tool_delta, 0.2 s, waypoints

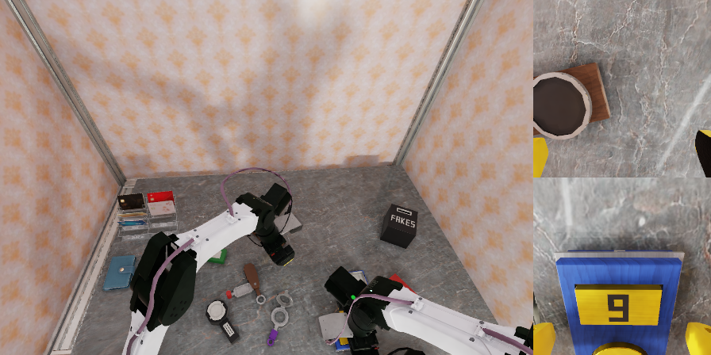R 214 775 182, 1 100 -1, -11 2 99, 83. L 21 722 411, 25 96 15, 52 0 -85, 93. Camera 800, -1 72 69, 100 1 0

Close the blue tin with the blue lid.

R502502490498501499501 L500500500500500500501
